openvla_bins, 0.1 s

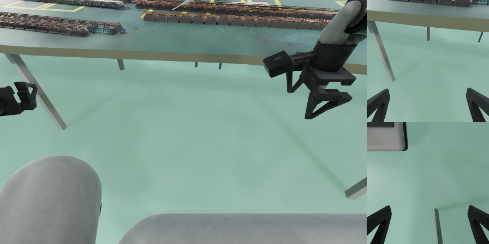R 266 -48 410, -1 69 72, -1 -72 69, 89. L -441 -85 473, -17 -50 85, 99 -11 13, 89. Base. Camera 258, 0 -70 -72

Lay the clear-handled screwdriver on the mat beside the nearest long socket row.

128 125 125 127 128 129 253 127 124 123 128 127 128 252 128 128 128
